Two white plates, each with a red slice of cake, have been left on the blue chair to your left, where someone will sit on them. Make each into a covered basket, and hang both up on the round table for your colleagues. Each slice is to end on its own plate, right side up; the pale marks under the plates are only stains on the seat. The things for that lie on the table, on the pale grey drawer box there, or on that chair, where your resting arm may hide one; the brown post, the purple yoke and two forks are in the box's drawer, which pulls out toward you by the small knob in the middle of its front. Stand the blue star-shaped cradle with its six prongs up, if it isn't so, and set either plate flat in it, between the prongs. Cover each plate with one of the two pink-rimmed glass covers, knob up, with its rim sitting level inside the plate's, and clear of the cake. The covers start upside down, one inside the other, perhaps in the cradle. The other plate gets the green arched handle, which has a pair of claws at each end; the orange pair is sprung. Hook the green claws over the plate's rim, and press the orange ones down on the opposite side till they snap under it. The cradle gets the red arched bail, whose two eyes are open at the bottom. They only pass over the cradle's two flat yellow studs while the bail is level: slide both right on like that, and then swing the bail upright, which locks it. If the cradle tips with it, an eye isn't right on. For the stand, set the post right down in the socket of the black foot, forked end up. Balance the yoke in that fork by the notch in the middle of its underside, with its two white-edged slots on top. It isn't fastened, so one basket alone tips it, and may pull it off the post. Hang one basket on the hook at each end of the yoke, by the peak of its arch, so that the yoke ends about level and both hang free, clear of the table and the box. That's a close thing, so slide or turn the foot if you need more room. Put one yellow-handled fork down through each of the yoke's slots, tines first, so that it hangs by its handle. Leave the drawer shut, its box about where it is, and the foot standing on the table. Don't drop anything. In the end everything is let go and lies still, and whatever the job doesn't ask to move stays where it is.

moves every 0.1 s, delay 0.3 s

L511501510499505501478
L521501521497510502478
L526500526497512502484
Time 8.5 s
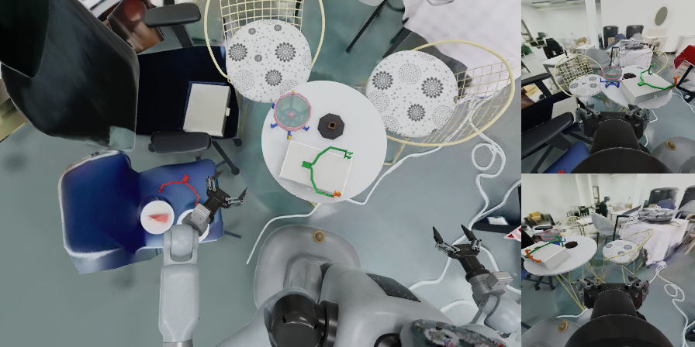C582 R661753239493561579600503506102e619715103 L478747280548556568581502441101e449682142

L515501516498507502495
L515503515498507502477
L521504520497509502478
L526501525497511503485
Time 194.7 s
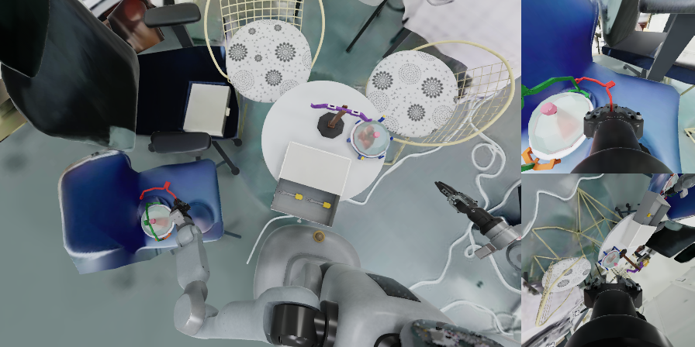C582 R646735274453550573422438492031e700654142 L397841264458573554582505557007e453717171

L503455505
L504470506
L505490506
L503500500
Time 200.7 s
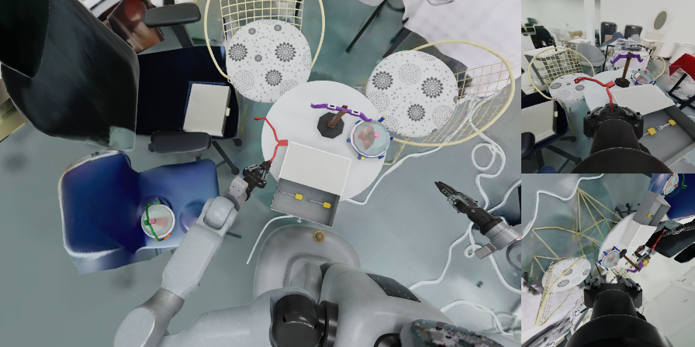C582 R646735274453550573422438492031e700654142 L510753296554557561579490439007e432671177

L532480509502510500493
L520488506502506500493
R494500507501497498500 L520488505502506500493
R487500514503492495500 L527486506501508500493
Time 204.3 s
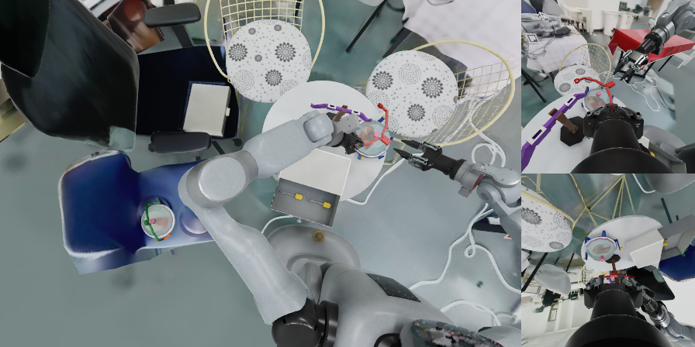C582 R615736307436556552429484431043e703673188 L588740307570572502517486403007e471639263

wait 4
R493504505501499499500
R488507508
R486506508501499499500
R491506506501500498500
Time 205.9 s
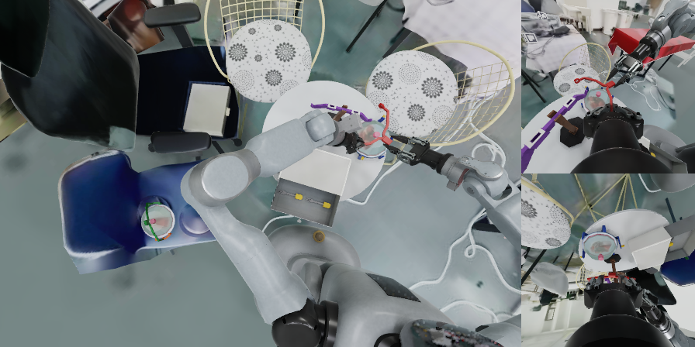C582 R608740312437557552430488429043e700676196 L589740307569572502517486402007e472639264

R499502501500500500460
R500501500500500500460
R500501500500500500468
R501501501500500500479
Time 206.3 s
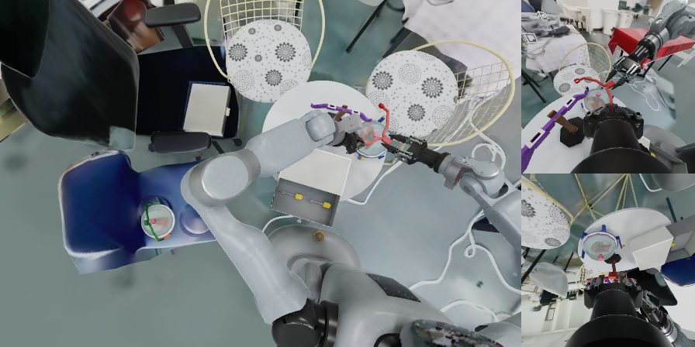C582 R607741313437557552430488429038e700677198 L589740307569572502517486402007e472639264

R501501501500500500479
R502501500500500500479
hold
hold
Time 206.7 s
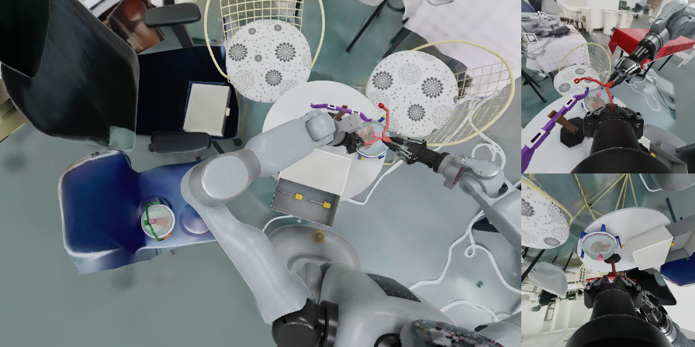C582 R606741313437557552431488429022e699677198 L589740308569572502517486402007e472639264

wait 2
L500500500500500500518
L500499500500500500518
L491490499500500500514
L482481499500500500505
L472479501
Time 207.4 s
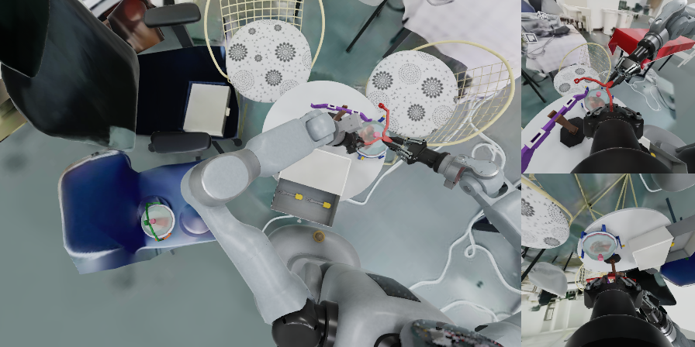C582 R606741313437557552431488429022e699677198 L589740308569572502517486402009e472639264

L468484500500498499500
L466486499500497498500
L480492499
R509508498501498501490 L479499499500497498500
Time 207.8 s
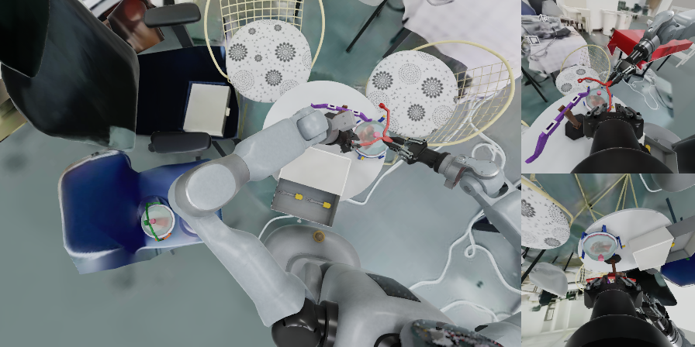C582 R607741313437557552430488429022e700677198 L581733307570572502517486402024e466636258

R520516496503496501490 L470503497500496497500
R531524497503496501490 L462504498500494497500
R521517498 L477502497500496498500
R521517498501498500490 L477501497500496498500
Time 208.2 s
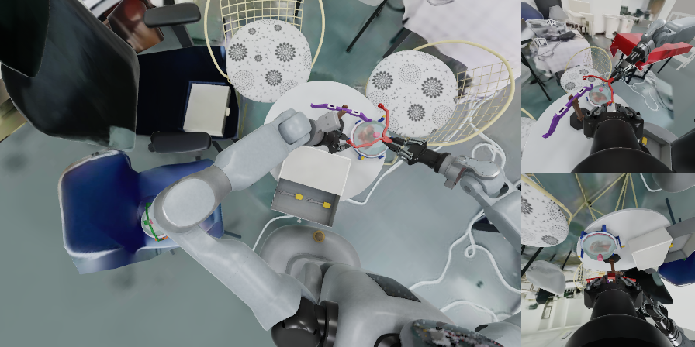C582 R608743312434555551433488427022e700677197 L570731306572570505520486403024e457637250

R522517495503495501490 L470501497501496497500
R531523495503495501490 L463503498501494497500
R523517497502497500490 L476502497501496498500
R522516498502498499490 L477501497501496498500
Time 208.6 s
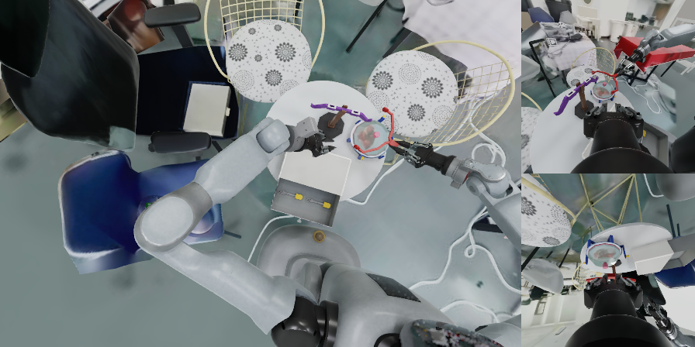C582 R616749310430552549438490422022e700678194 L558732305573567510526486404024e447641240

R523516495504495500490 L470501496501494497500
R529523494504495500490 L464503496501493497500
R521517497502497500490 L477501496501496498500
R514521500501497498490 L478500497501495499500
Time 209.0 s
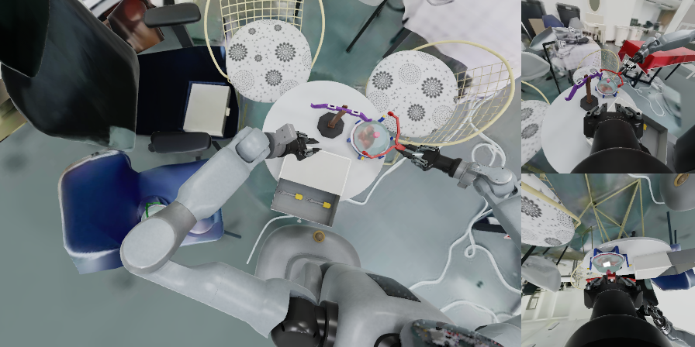C582 R625756308426549547444494418022e700679193 L546732304575565516532487406024e439647228

R510525502502496498490 L470500496501494499500
R512532501501496498490e491519511 L465502495501493498500
R510523500500497498490e493515507 L477500497502495498500
R505508502 L478498497502495498500
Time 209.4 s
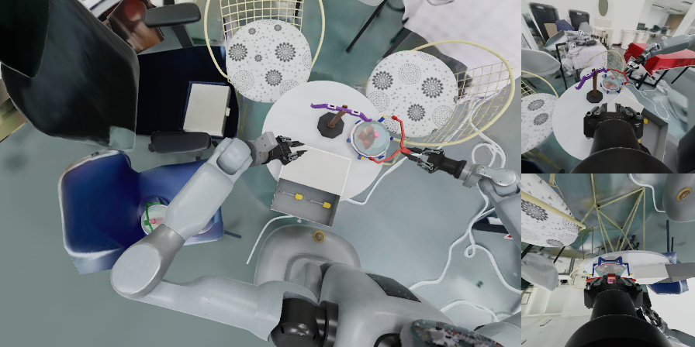C582 R633763307424548544449498414022e699682195 L534733303574563522538487408024e433657214

R502499503 L471498496502495499500
L465500496502493499500
L476500498502495499500
L476500497502495499500
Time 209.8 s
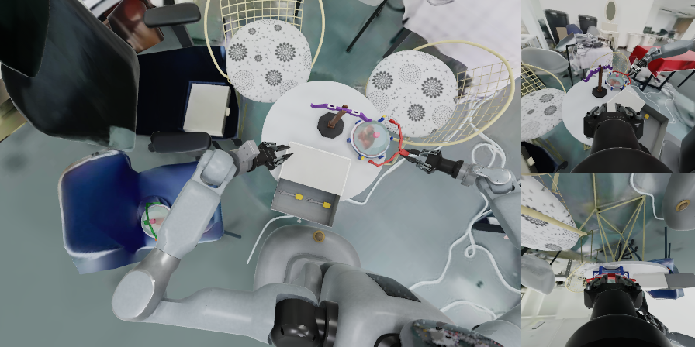C582 R635771307423549541452499412022e697686197 L523734300574561529545489411024e431669199

L468500495502494500500
L463501494501492500500
L475500497501494500500
L475500497502495500500
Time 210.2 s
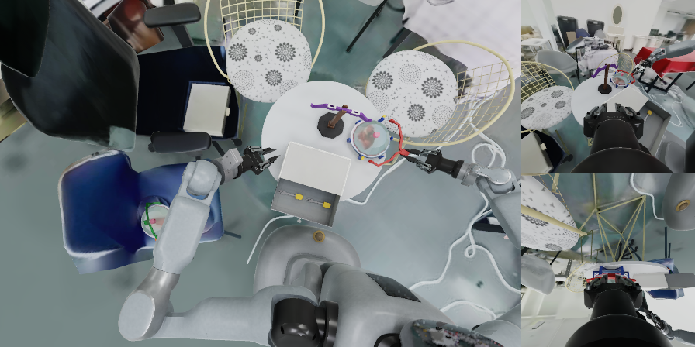C582 R636771307423549541452499412022e697686197 L511734298572560536551491414024e432678186

L469500494502494500500
L463501493502492500500
L475500496502495501500
L474500496501495501500
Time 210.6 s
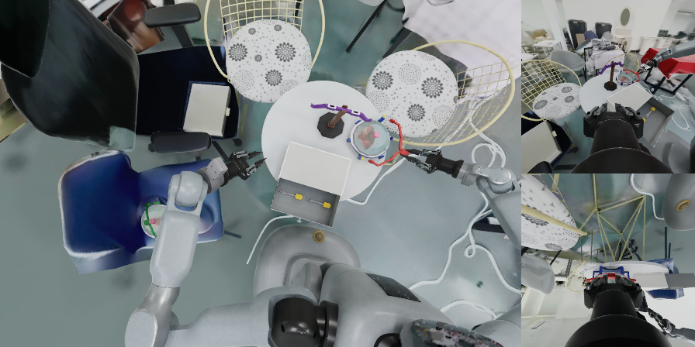C582 R635771307423549541452499412022e697687198 L500734296568559543558493419024e434683176

L468499494502494501500
L463501493502492501500
L475500495501494501500
L479500496501496501500
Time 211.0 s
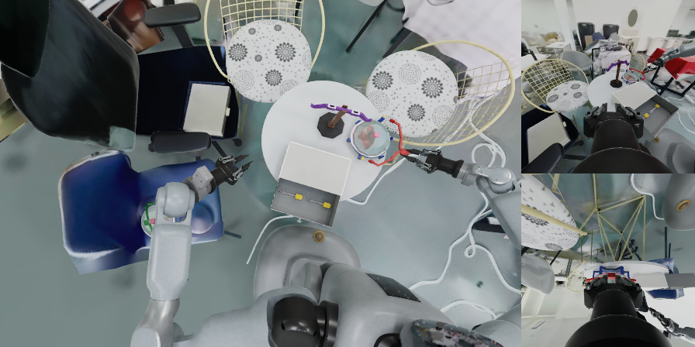C582 R635771307423549541452499412022e697687198 L490734294565559548563495422024e437685168

L480500495502496500500e504496488
L480501496501495500500
L483501497500496501500
L486499498
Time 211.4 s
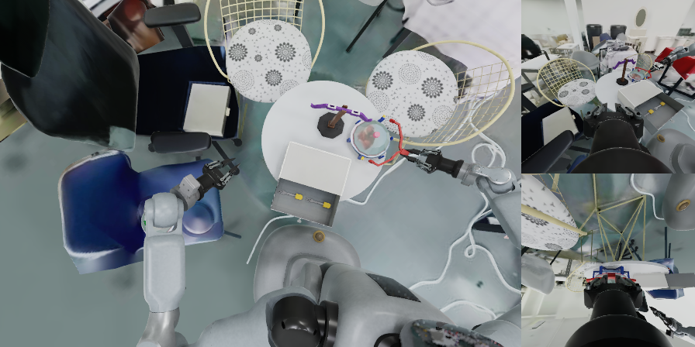C582 R635771307423549541452499412022e697687198 L478734291560558555569498428024e440686161

L489500497501498500500
L490501498
L491501498500498500500
L492500499
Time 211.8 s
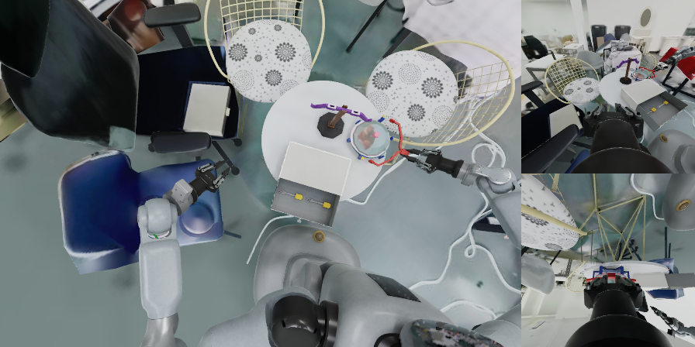C582 R635771307423549541452499412022e697687198 L472734290557558558572499430024e441685158

L492501498500498501500
L492501498
L494500499
L497500500
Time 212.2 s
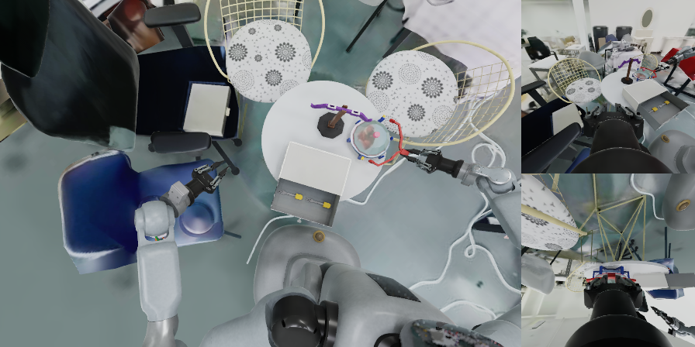C582 R635771307423549541452499412022e697687198 L470734290556558559573500431024e441685156

L498501500
L498501500
L498501500
L498501500
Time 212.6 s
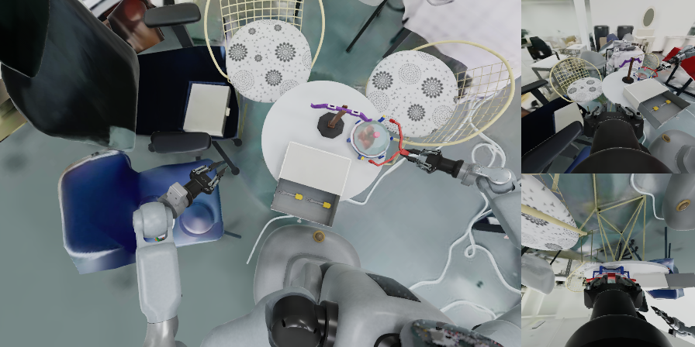C582 R635771307423549541452499412022e697687198 L468734289555558560574500432024e442685156

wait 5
R492500503500500499509
R486499506
R486498504
R492501503
R494503503
R493503504
R494502503
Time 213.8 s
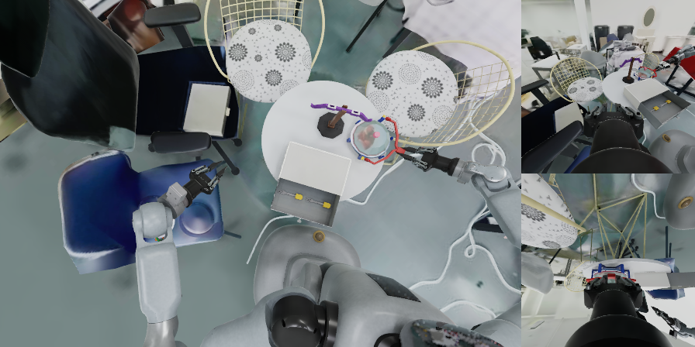C582 R631770309424550541452500412022e696687199 L468734289555558560574500432024e442685156

R495502502
R495501502
R495501502
R495501502
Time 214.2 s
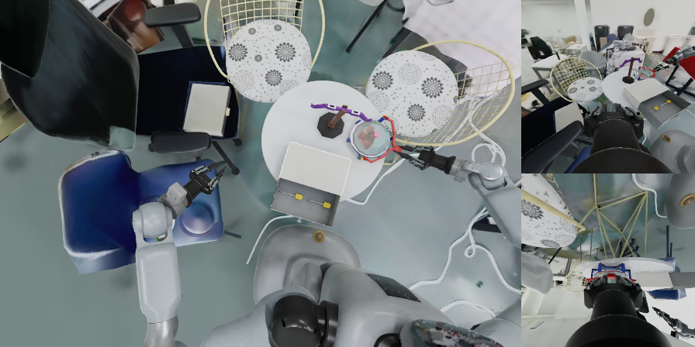C582 R629771311424550541452500412022e696688201 L468734289555558560574500432024e442685156

R495501502
R496501501
R498501500
hold
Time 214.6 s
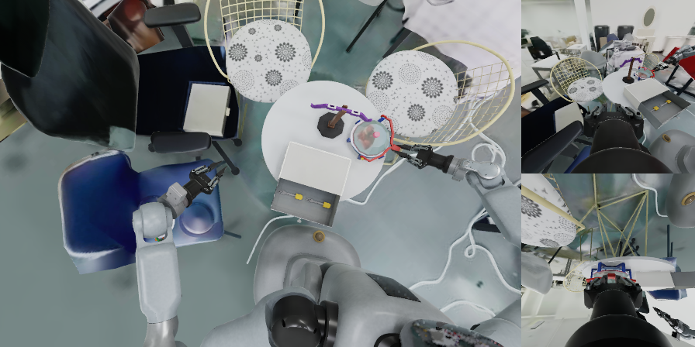C582 R627771312424550541452500412022e695688201 L468734289555558560574500432024e442685156

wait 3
R497490500498501496500
R495478501497501493500
R492468503498500493500
R491470504497500493500
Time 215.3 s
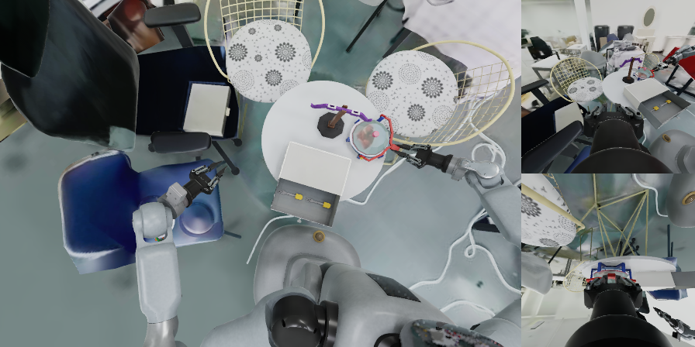C582 R626771312425551541452499412022e695687202 L468734289555558560574500432024e442685156

R488471505497499493500
R487471507497499494500
R484475509497500494500
R481476509497499493500
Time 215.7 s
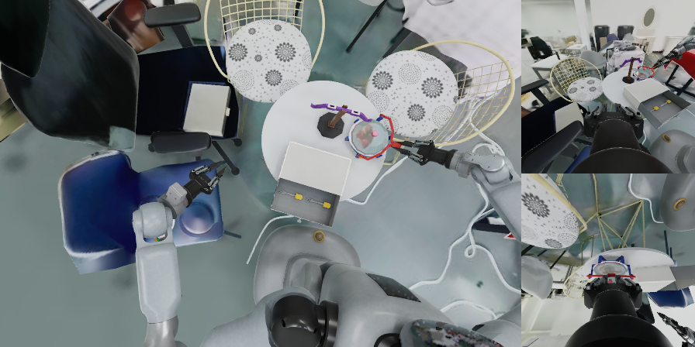C582 R624762312431561539451500413022e697681201 L468734289555558560574500432024e442685156

R479478510497499493500
R478480512497499494500
R479486511498499494500
R482490510498500495500
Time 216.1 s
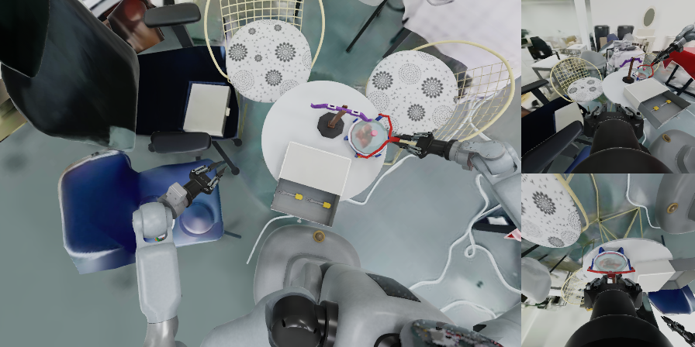C582 R618752316438571535451500413022e696676208 L468734289555558560574500432024e442685156

R487494508498500496500
R493497505
R495498504499500498500
R494500504498500497500
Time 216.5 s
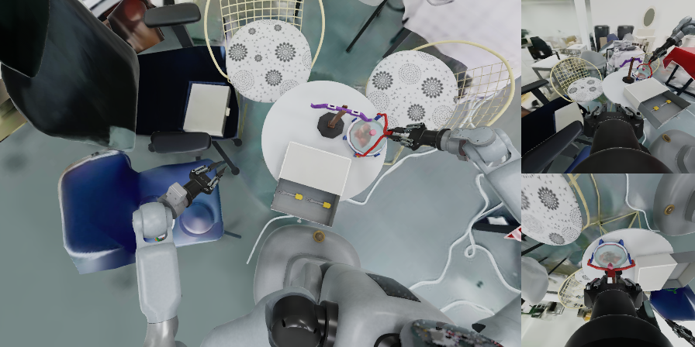C582 R611747320444576532451500413022e692673216 L468734289555558560574500432024e442685156

R492498504
R495499503499500498500e496488509
R497500503e496486508
R496500503
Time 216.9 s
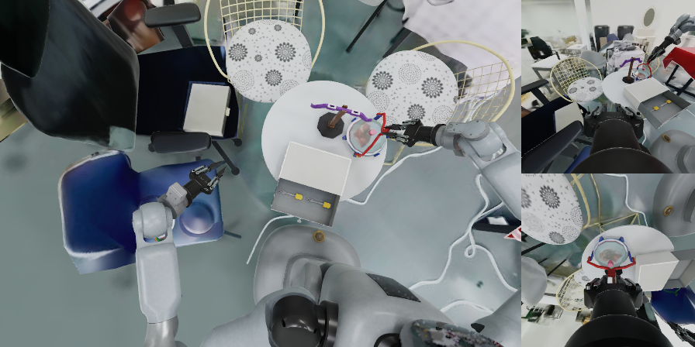C582 R607745322447579530452501412022e689672221 L468734289555558560574500432024e442685156

R496500503499500499500
R496500503499500498500
R498500502e497488506
Re499489503
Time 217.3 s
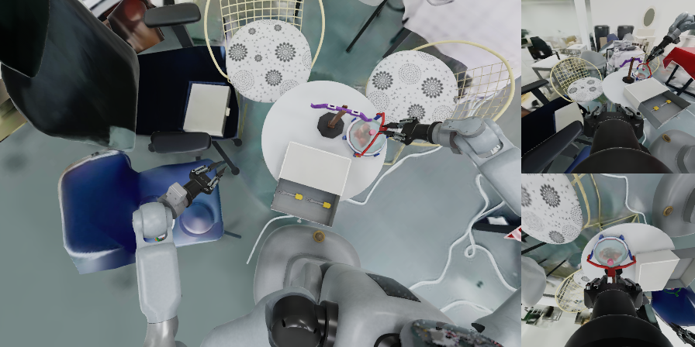C582 R605745323448580529452501412022e688668224 L468734289555558560574500432024e442685156

R502501500
hold
hold
R501500500500501500490
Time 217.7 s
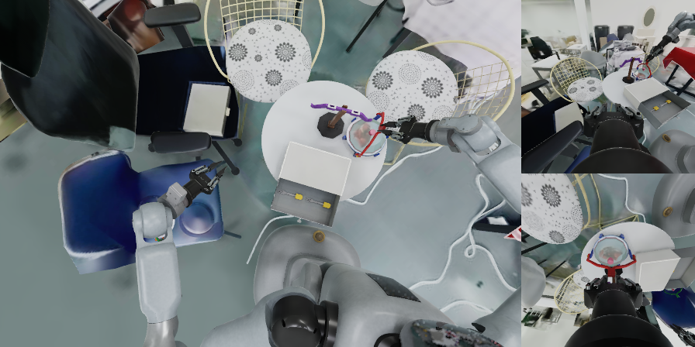C582 R604745324449581528452501412022e686665226 L468734289555558560574500432024e442685156

hold
hold
hold
hold
hold
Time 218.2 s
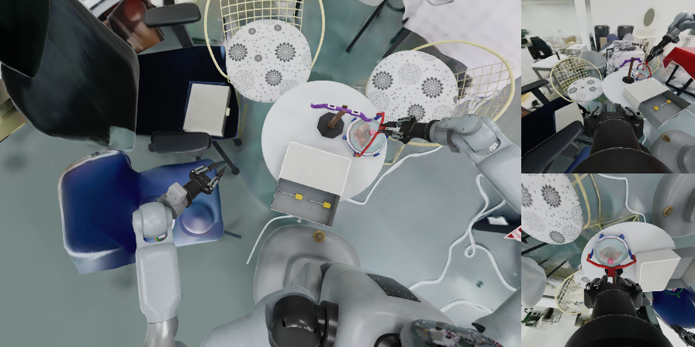C582 R604745324450581529451501413022e686665226 L468734289555558560574500432024e442685156

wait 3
L489508494499500503500
L478517488497501506500
L473520486496502506500
L474519487496502507506
L474519487496502507506
L475518487496503506500
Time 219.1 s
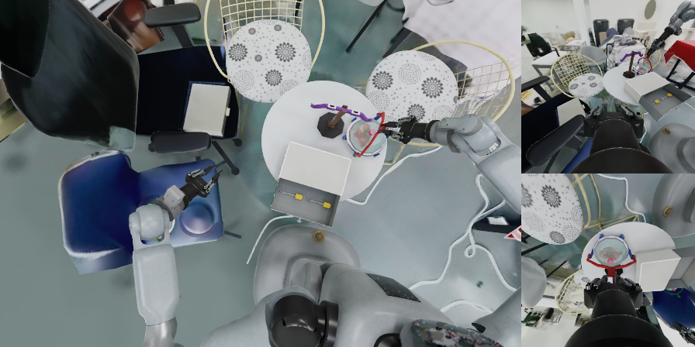C582 R604745324450581529451501413022e686665225 L462739286552563558573502431024e442683155

L474518488496503507500
L473519487496503507500
L475518487496503507500
L474518487495502507506
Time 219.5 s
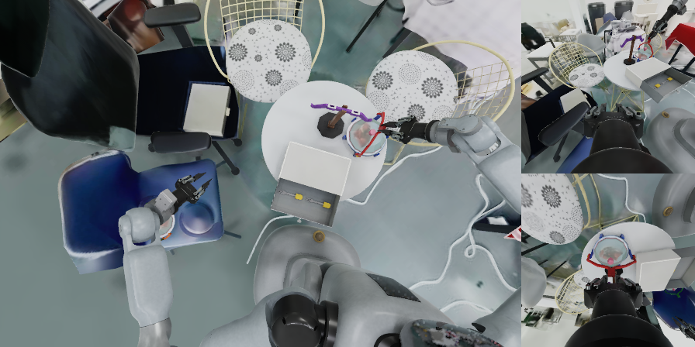C582 R604745324450581529451501413022e686665225 L453746280549570553570505429029e440680155

L475518486495503506506
L475519486496503506500
L474519486495503507505
L474519486495503507500
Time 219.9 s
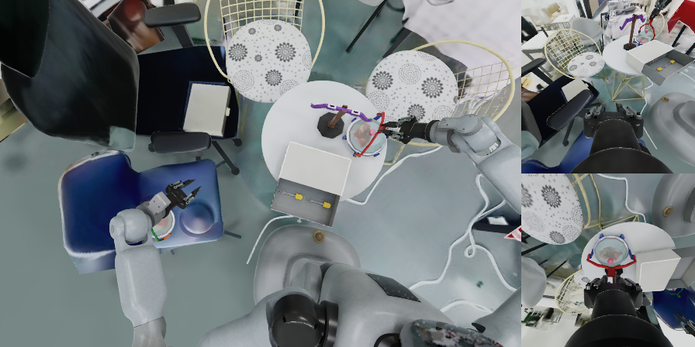C582 R604745324450581529451501413022e686665225 L440755274542578546566508426032e439677157

L475517487496503506500
L474518485495503506500
L473518485494504507500
L474518486495504506500
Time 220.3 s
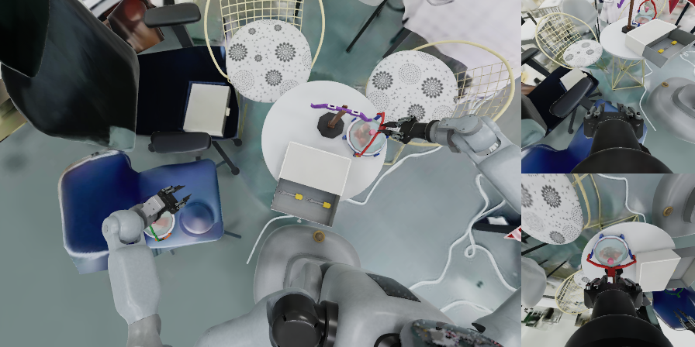C582 R604745324450581529451501413022e686665225 L429763268536585539562510422037e437674160

L474518486495503506505
L473518484495503507505
L474516486495504507500
L474517485495504506500
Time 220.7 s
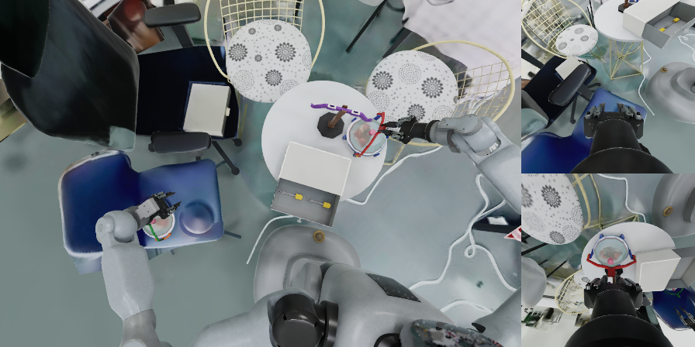C582 R604745324450581529451501413022e686665225 L418771261529591531557509418038e436672163

L473517486495504506500
L473517485494503506500
L473516485494504507500
L472516485495504507500e497501512
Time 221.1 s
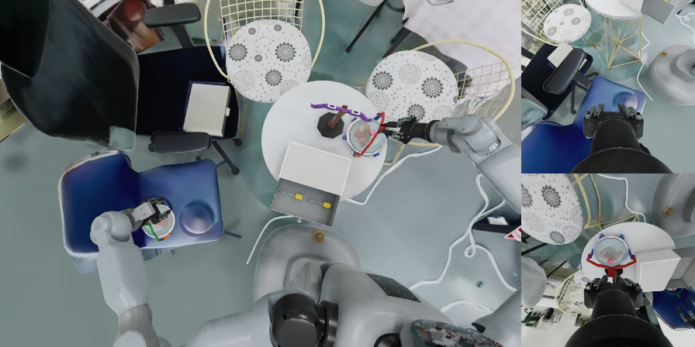C582 R604745324450581529451501413022e686665225 L407778255522595523551509415042e434670168

L473515484495504506500e498502511
L473515485495504506500
L473514487495504507500
L476512487495504506500
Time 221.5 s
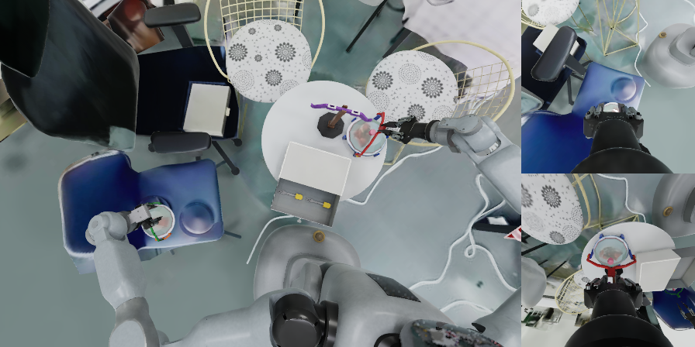C582 R604745324450581529451501413022e686665225 L396785248514598514546506411042e433669173

L484508492496503504500
L487507495497502503500
L489508496498502503500
L490508495498502503500
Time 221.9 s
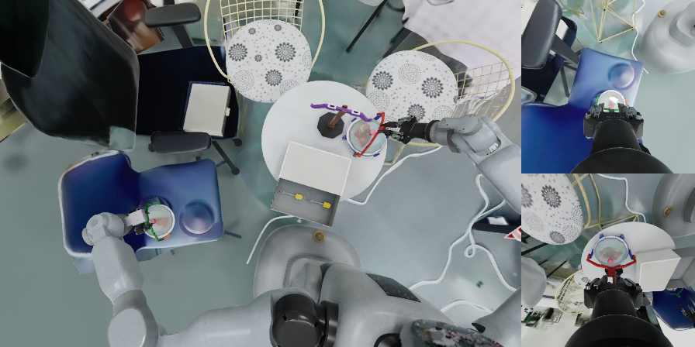C582 R604745324450581529451501413022e686665225 L386790241506600506540503409042e432669178

L493506497498502502500
L494504499
L494503500499501502500
L495503499
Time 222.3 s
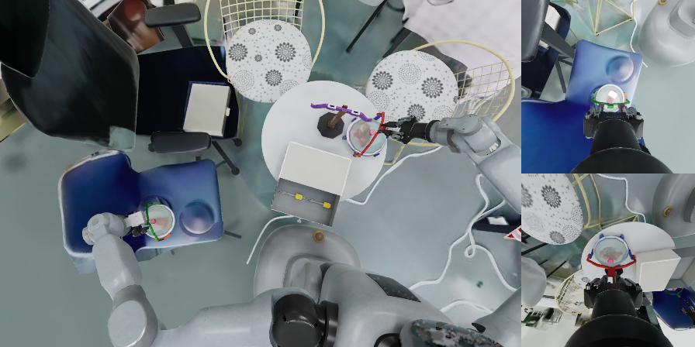C582 R604745324450581529451501413022e686665225 L381794238502600503538502407042e431669181

L496503501499502501500
L496503501
L496503501500501501500
L497502501
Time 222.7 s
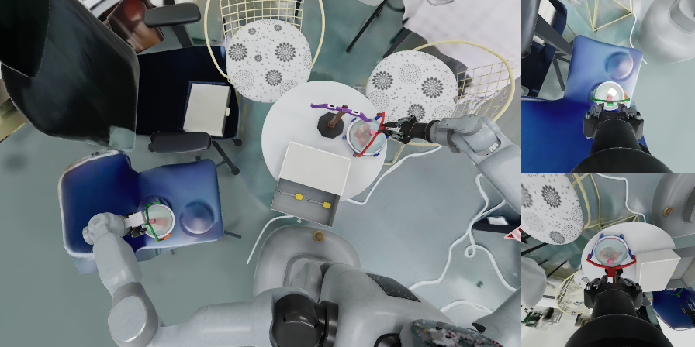C582 R604745324450581529451501413022e686665225 L379795237500600501537501407042e431669183

hold
L500499503
L501499504
L501499504
